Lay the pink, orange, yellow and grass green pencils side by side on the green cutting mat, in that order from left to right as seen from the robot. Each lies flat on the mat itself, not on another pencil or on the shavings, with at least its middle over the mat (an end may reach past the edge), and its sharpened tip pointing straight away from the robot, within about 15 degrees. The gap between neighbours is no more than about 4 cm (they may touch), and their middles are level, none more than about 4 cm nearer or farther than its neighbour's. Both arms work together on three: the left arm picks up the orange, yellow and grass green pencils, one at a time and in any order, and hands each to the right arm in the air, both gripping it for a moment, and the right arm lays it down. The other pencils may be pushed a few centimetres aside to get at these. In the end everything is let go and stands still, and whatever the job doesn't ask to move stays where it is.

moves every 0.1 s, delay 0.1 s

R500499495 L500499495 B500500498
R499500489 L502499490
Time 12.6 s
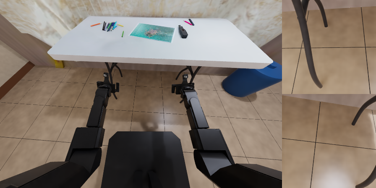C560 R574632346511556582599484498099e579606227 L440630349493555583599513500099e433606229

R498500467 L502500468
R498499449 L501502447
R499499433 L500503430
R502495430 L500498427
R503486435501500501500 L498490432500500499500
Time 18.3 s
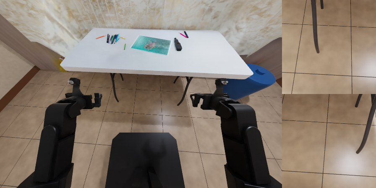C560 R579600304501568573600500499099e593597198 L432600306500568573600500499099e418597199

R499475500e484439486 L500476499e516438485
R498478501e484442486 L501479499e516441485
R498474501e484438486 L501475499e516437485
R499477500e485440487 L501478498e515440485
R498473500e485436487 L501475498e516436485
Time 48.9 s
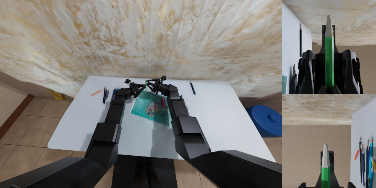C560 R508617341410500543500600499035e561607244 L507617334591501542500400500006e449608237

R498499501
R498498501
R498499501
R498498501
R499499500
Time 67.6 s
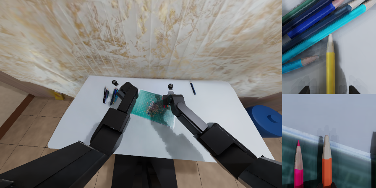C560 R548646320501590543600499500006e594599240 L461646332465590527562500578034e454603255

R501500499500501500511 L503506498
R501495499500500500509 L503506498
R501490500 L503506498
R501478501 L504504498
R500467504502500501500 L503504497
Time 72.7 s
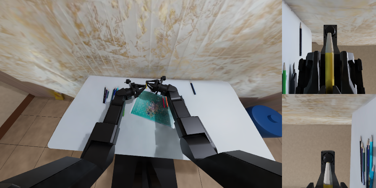C560 R507617341410500543500600500006e567606244 L508617333591500542500400500006e446607237

R500500500500500500495
R499499500500499500495
R500499500500499500495
hold
hold
hold
R500500500
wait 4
R501500500 L499500500500500500530
R502500500 L497499500500500500530
R516502498500501496495 L482500498500500500524
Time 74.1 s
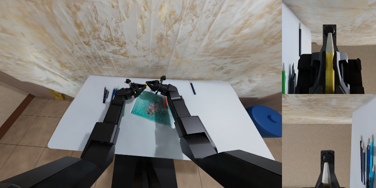C560 R508617341410501543501600500006e570605244 L508616333591500541500400501032e444607237

R528504496500501492495 L466499497500499500505
R534507492501500482495 L456502493
R529510487501500475495 L455502490
R524506485502500474495 L460506484
R520504484503499474495 L460508483
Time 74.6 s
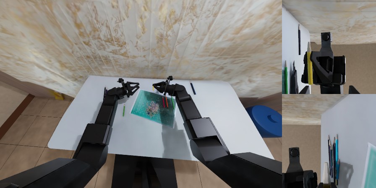C560 R522624338415531543533594497006e580604241 L492615331591499541500400499034e437606235

R520504484503498473495 L462506485
R521505484502498473495 L465505486
R520505484502498473495 L478505489
R519506484502498474495 L487505493
R518506483502498474495 L494504495
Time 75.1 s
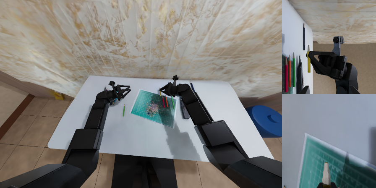C560 R537631331444571543578563498006e592600239 L481615328591500542501400500034e430605230

R519508483502499473495 L495503495
R518507483501498474495 L495504495
R517508483500498475495 L495504495
R517508485501498476495 L495504495
R515507486501498477495 L495504495
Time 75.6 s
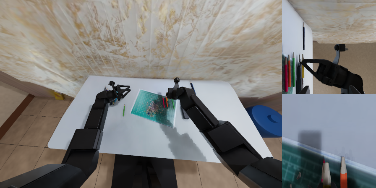C560 R550638324484589542598518498006e598597240 L480616327591500542500400500034e430605229

R511506489501498482495 L496504496
R506505493501498487495 L498501498
R504505497501499492495e496502498
R501508499501500496495e494503497
R501512498
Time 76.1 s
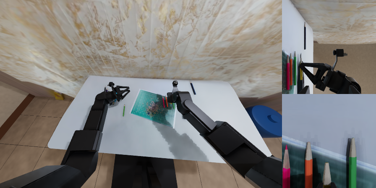C560 R554641322499590543600500501006e600596241 L479616326591501542500400500034e430605228

R497513497
R496510496
R496507496
R495504496
R495503496
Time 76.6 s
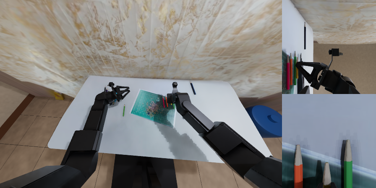C560 R555644322501590543600499500006e599596240 L479616326591501542500400500034e430605228

R495502497
R495502497
R495501497
R496501497
hold
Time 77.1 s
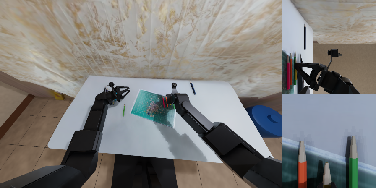C560 R553645321500591542600500500006e598597240 L479616326591501542500400500034e430605228

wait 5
R500500501
R500502501
R500504500
R501505499
R501504499
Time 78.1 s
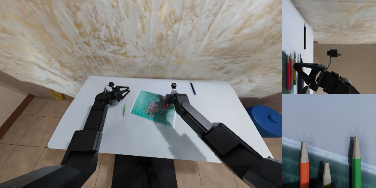C560 R553646321500590543600500500006e598597240 L479616326591501542500400500035e430605228

R501502499
R500501500499500500514
R500501500499500500511
R500496501500500500509
R500491501
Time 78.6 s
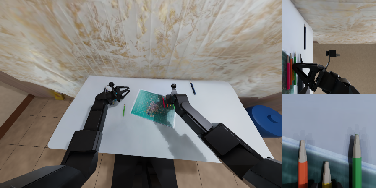C560 R553647321500591542600500500016e598597240 L479616326591501542500400500035e430605228

R500478501
R500466501
R501461498506499499500
R502462493508499499500
R500467482508498500500
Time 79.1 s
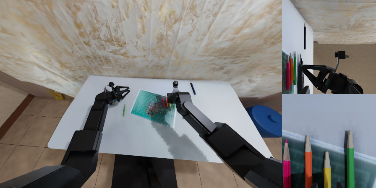C560 R553634318501589545600500498016e600596237 L479616326591501542500400500035e430605228

R499471474509498500500
R500477478507498500534
R498481484505498500534
R499487493504499499523
R498493496502498500505
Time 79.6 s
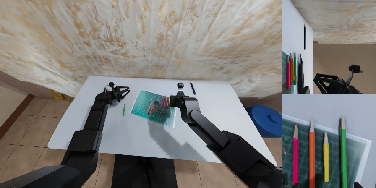C560 R553627311501585552600500498049e603595231 L479616326591501542500400500035e430605228

R499497497
R501497498
R501497498
R500497498
R499497498
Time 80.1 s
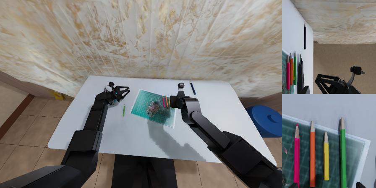C560 R554627311501585553600500499049e604595231 L479616326591501542500400500035e430605228

R499498499
hold
hold
hold
hold
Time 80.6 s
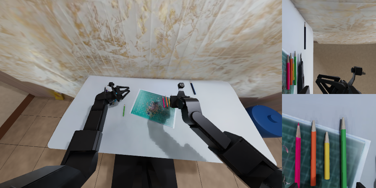C560 R553626311500585553600500500049e604595231 L479616326591501542500400500035e430605228

hold
hold
hold
hold
hold
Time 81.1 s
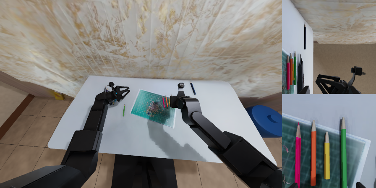C560 R553626311500585553600500500049e604595231 L479616326591501542500400500035e430605228

hold
hold
hold
hold
hold
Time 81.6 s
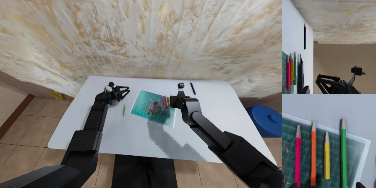C560 R553626311500585553600500500049e604595231 L479616326591501542500400500035e430605228

done
